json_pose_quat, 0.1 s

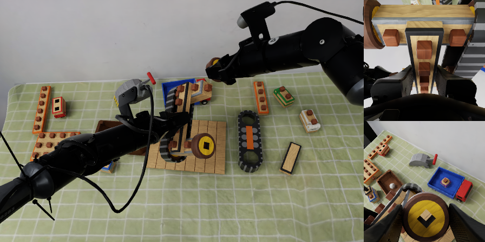R 413 -58 295, 42 64 -64, 69 -69 -23, 51. L 333 32 220, 56 -75 -36, 32 59 -74, 31. Camera 13 -3 711, 54 5 -84, 1 -100 -5
{"right": {"position": [0.413, -0.058, 0.295], "rotation": [0.252, -0.855, -0.303, -0.338], "gripper": 0.051}, "left": {"position": [0.333, 0.032, 0.220], "rotation": [0.342, 0.008, 0.824, -0.451], "gripper": 0.031}}

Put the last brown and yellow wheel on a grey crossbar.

{"right": {"position": [0.387, -0.062, 0.308], "rotation": [0.266, -0.828, -0.308, -0.386], "gripper": 0.038}, "left": {"position": [0.334, 0.032, 0.220], "gripper": 0.018}}
